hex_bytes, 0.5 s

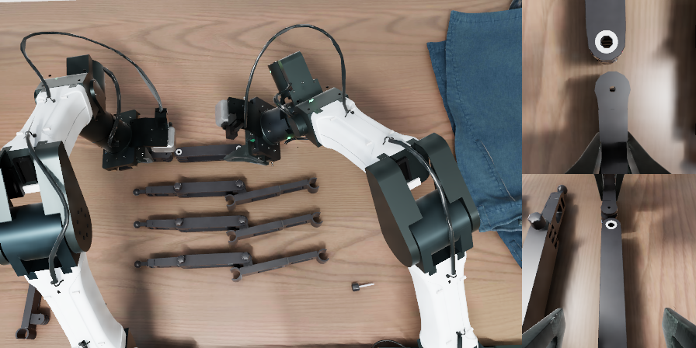R -75 846 365, -81 59 -4, -5 0 100, 59. L -235 880 354, 34 94 0, 4 -1 -100, 13. Camera 907, -2 94 34, 100 2 0

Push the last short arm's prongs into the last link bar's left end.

7A18208A77F480B817595800800800800800800FFF
